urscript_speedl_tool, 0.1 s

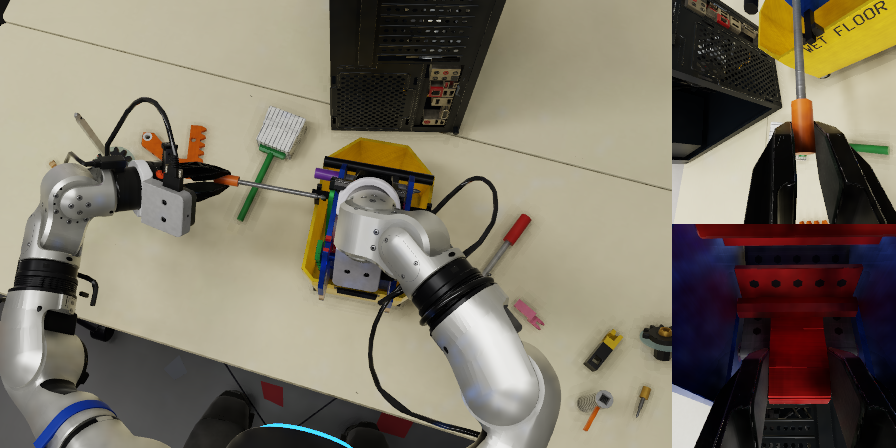R 44 751 298, 11 84 54, -98 1 19, 32. L -138 788 326, 84 46 29, -14 70 -70, 12. Camera 942, 0 95 32, 100 0 0

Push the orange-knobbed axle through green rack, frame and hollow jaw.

speedl(in_tool([0.000, 0.000, 0.000, 0.00, 0.00, 0.00]), a=5) # right
rq_move(255) # right
speedl(in_tool([0.000, 0.000, 0.000, 0.00, 0.00, 0.00]), a=5) # left
rq_move(255) # left
